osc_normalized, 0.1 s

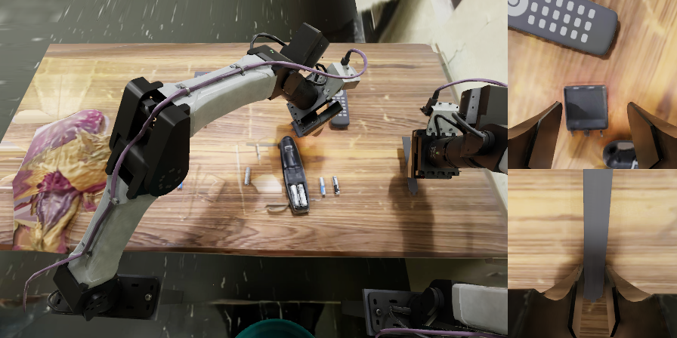R 295 -337 27, 44 4 -90, 3 -100 -3, 21. L 421 -110 39, 20 -60 -77, -94 -33 2, 71. Camera 8 0 594, 44 5 -90, 6 -100 -2

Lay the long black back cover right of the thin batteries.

[0.004, 0.000, 0.004, 0.000, 0.000, 0.000, 1.00, -0.003, -0.003, 0.000, 0.000, 0.000, 0.000, -0.65]
